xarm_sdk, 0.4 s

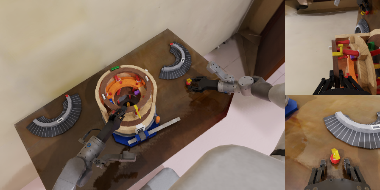R 387 -501 22, 79 34 -50, 40 -92 0, 42. L 409 -103 230, 27 -96 0, 0 0 -100, 11. Camera 130 48 901, 37 -31 -88, -65 -76 0
right.set_servo_cartesian([387.3, -501.3, 22.4, 179.5, -59.8, 24.1])
right.set_gripper_position(492)
left.set_servo_cartesian([408.6, -103.3, 230.1, -89.7, 0.1, -164.1])
left.set_gripper_position(130)

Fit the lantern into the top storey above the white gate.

right.set_servo_cartesian([398.9, -497.3, 17.3, 179.7, -59.9, 23.7])
right.set_gripper_position(459)
left.set_servo_cartesian([408.6, -103.3, 230.1, -89.8, 0.0, -164.1])
left.set_gripper_position(0)
